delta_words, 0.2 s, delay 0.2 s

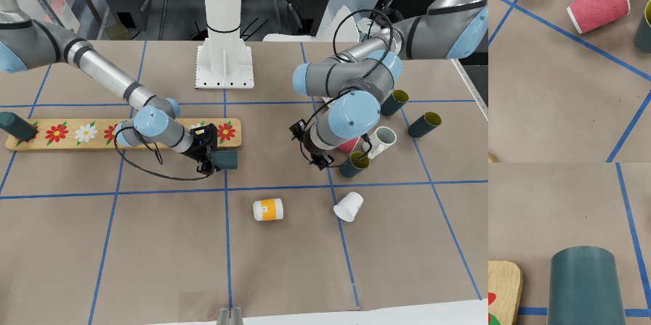R -61 751 344, 52 86 3, 5 0 -100, 68. L 211 612 323, -1 97 26, 58 21 -79, 88. Camera 810, 4 91 41, 100 -5 0

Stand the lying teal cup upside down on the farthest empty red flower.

R left 91 up 69 away 18 tipnear 1 tipleft 17 close 41 L right 0 close 1
